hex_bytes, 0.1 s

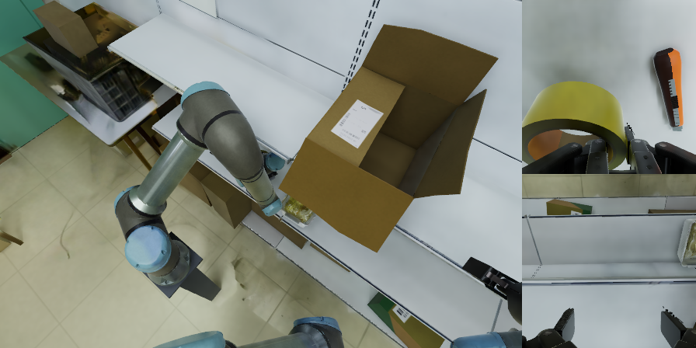R 443 536 67, 29 88 38, -78 -1 62, 87. L -37 1101 683, -30 83 48, -85 0 -53, 19. Camera 1172, 0 87 49, 100 0 0

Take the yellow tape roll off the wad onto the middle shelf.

80080080080080080000D7F8804804800800800FFD
